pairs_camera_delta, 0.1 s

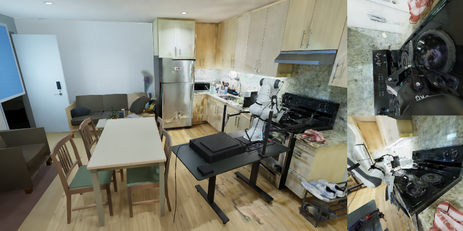R 1497 43 2271, 92 39 -9, -34 88 33, 6. Camera 899, 0 -95 -32

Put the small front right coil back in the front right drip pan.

position x=-30 y=-7 z=-23 rotation rx=+2.2 ry=-2.0 rz=-2.4 grip=-6
